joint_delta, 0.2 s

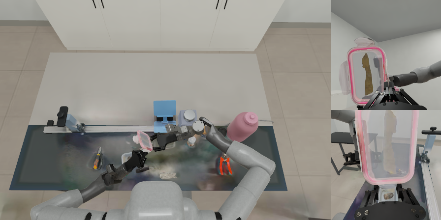R joints 71 44 -89 -94 66 -4 54, 335 59 261, -28 94 -19, 96 28 -1, 35. L joints -10 66 64 -118 -55 -65 -18, 283 75 321, 38 -68 63, -90 -44 6, 2. Camera 68 -9 1262, 42 -1 -91, 0 -100 1

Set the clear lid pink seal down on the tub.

R527510505485485549504465 L502452503533478471466498
